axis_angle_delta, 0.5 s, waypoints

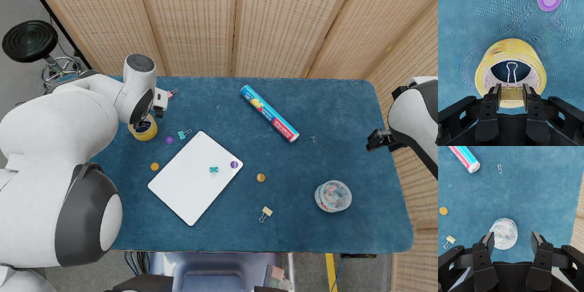R 513 -402 291, 0 0 -100, 13 -99 0, 50. L 623 343 70, -6 30 -95, -99 -13 2, 29. Camera 245 5 861, 37 3 -93, 10 -99 1

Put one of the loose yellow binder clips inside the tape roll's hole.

right position: 0.0 0.0 0.0; gripper: 5.0
left position: 0.3 -0.2 -1.2; rotation: -0.11 -0.99 -0.12 1.3; gripper: 0.0
